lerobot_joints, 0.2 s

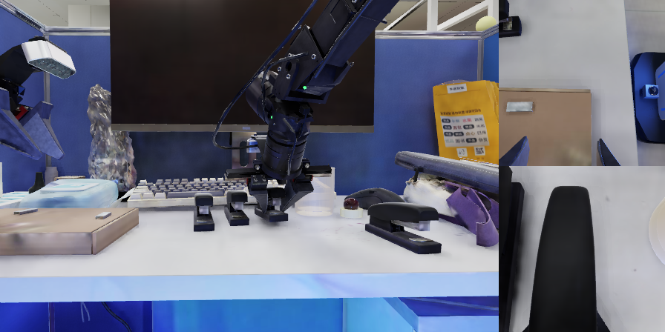R joints 29 133 103 -22 12 14, 522 -42 25, 59 10 -80, 20 -98 2, 30. L joints 9 111 90 -74 43 99, 360 243 118, 1 -70 -71, -100 -4 2, 46. Camera -32 -5 117, 100 1 -4, 1 -100 0
{"right_j1.pos": 28.9, "right_j2.pos": 133.2, "right_j3.pos": 103.2, "right_j4.pos": -22.4, "right_j5.pos": 12.0, "right_j6.pos": 14.2, "right_grip.pos": 35, "left_j1.pos": 9.1, "left_j2.pos": 110.5, "left_j3.pos": 90.0, "left_j4.pos": -74.1, "left_j5.pos": 42.8, "left_j6.pos": 98.9, "left_grip.pos": 52}

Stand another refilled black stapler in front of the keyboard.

{"right_j1.pos": 28.9, "right_j2.pos": 133.5, "right_j3.pos": 102.2, "right_j4.pos": -17.8, "right_j5.pos": 12.9, "right_j6.pos": 14.6, "right_grip.pos": 0, "left_j1.pos": 9.1, "left_j2.pos": 110.5, "left_j3.pos": 90.0, "left_j4.pos": -74.1, "left_j5.pos": 42.8, "left_j6.pos": 98.9, "left_grip.pos": 52}
